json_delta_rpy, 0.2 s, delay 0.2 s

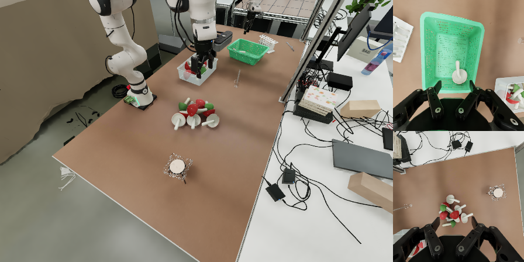R 566 -574 456, 5 2 -100, -15 -99 -3, 88. L 463 486 230, -5 -14 -99, -7 -99 14, 80. Camera 851 -1144 874, -31 51 -80, 87 48 -2

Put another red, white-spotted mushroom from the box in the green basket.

{"left": {"position": {"x": -0.1, "y": 0.5, "z": -0.3}}}
